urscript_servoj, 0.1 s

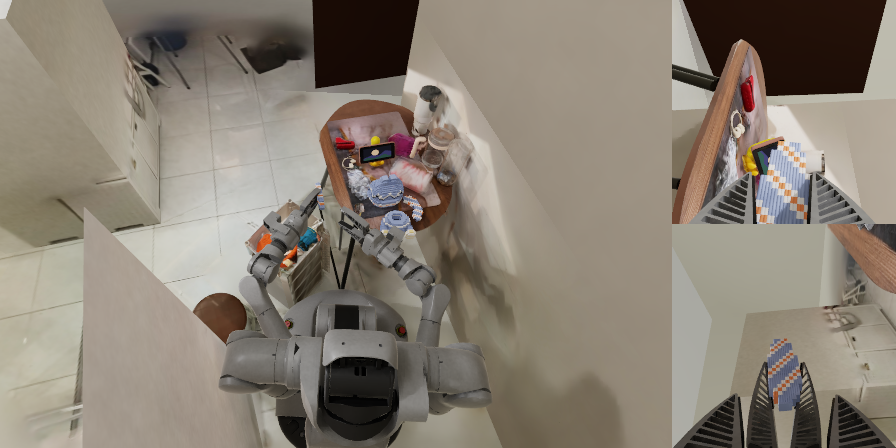R joints -78 7 12 -105 107 -61 -21, 539 32 123, 65 76 1, -7 7 -100, 70. L joints 74 -21 -29 -116 -89 59 24, 620 133 128, 90 -43 -9, 6 -7 100, 41. Camera -135 48 1194, 52 1 -86, 5 -100 2
servoj([-1.3634, 0.1187, 0.2047, -1.8330, 1.8631, -1.0608, -0.3702]) # right
rq_move(106) # right
servoj([1.2898, -0.3673, -0.4981, -2.0164, -1.5471, 1.0301, 0.4115]) # left
rq_move(168) # left

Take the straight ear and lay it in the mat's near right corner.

servoj([-1.3646, 0.1181, 0.2043, -1.8331, 1.8647, -1.0599, -0.3702]) # right
rq_move(107) # right
servoj([1.2945, -0.3573, -0.4926, -2.0143, -1.5492, 1.0153, 0.4093]) # left
rq_move(255) # left
